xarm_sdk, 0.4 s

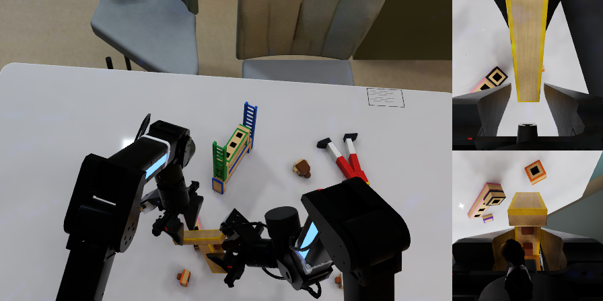R 283 -5 118, 22 83 -51, -79 46 40, 31. L 323 59 122, -49 -15 -86, -80 47 38, 45. Camera 6 -11 1023, 50 -2 -86, -4 -100 1
right.set_servo_cartesian([283.2, -4.8, 118.2, 141.8, 49.6, -150.9])
right.set_gripper_position(318)
left.set_servo_cartesian([323.0, 58.8, 121.5, 156.2, -20.6, -111.5])
left.set_gripper_position(456)

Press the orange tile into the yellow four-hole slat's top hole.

right.set_servo_cartesian([283.6, -5.0, 118.1, 141.8, 49.6, -150.9])
right.set_gripper_position(0)
left.set_servo_cartesian([323.1, 67.4, 112.8, 155.8, -21.1, -111.3])
left.set_gripper_position(12)
